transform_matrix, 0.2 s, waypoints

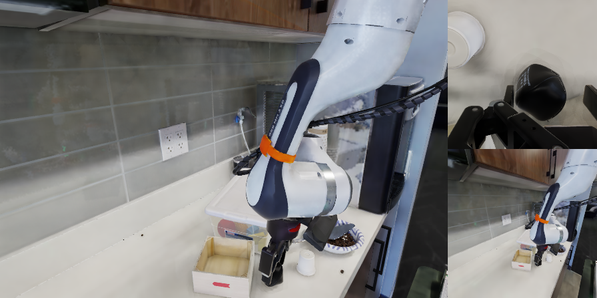R 379 45 42, 8 9 -99, -19 98 8, 75. Camera 100 469 526, 68 -66 -32, -71 -71 -4
matrix: -0.977 -0.194 0.084 0.379 -0.186 0.978 0.095 0.045 -0.101 0.077 -0.992 0.042; gripper: 0.075

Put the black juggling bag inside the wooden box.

matrix: -0.977 -0.192 0.097 0.387 -0.186 0.980 0.074 0.041 -0.109 0.054 -0.993 0.027
